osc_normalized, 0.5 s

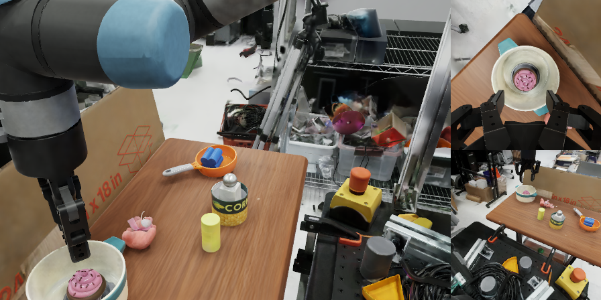R 614 180 127, 0 0 -100, 80 -60 0, 56. Camera 305 454 461, 31 -81 -50, -93 -36 0

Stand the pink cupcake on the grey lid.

done
